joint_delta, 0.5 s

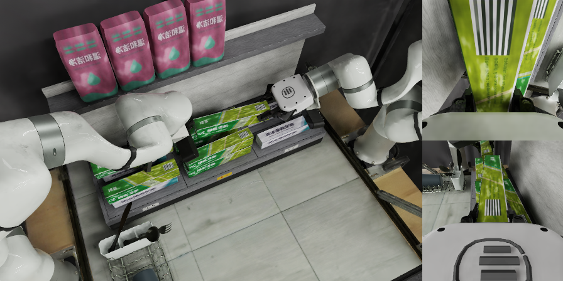R joints -41 -38 16 15 122 31 54, 162 -159 250, 10 92 -39, 99 -11 0, 35. L joints 17 -3 -3 59 20 85 5, 178 226 228, 24 44 -87, -96 0 -27, 39. Camera -322 210 1070, 47 -21 -86, -40 -92 1

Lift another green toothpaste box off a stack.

R500500500500500500500491 L504504512498507489508487
